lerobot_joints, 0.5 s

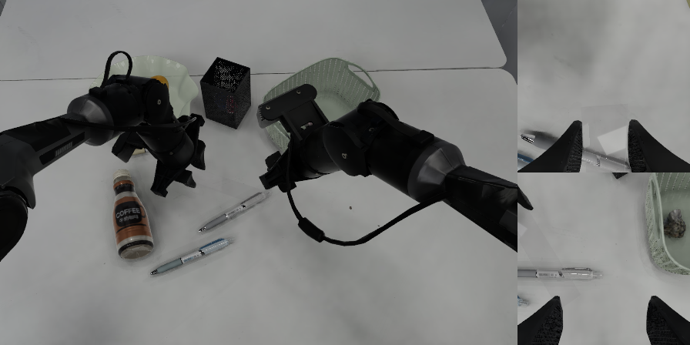R joints 34 102 -71 -1 36 1, 359 -59 155, 40 27 -88, 55 -83 0, 53. L joints -24 120 -87 -10 52 -85, 392 104 66, 6 -21 -98, 92 -38 14, 28. Camera 22 -14 695, 51 0 -86, 1 -100 0
{"right_j1.pos": 34.5, "right_j2.pos": 101.9, "right_j3.pos": -71.4, "right_j4.pos": -0.7, "right_j5.pos": 35.9, "right_j6.pos": 1.2, "right_grip.pos": 54, "left_j1.pos": -24.3, "left_j2.pos": 120.2, "left_j3.pos": -87.4, "left_j4.pos": -10.1, "left_j5.pos": 52.5, "left_j6.pos": -84.7, "left_grip.pos": 29}

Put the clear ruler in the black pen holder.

{"right_j1.pos": 34.5, "right_j2.pos": 101.9, "right_j3.pos": -71.4, "right_j4.pos": -0.8, "right_j5.pos": 35.9, "right_j6.pos": 1.2, "right_grip.pos": 55, "left_j1.pos": -25.4, "left_j2.pos": 111.6, "left_j3.pos": -82.4, "left_j4.pos": -6.3, "left_j5.pos": 39.6, "left_j6.pos": -68.9, "left_grip.pos": 22}
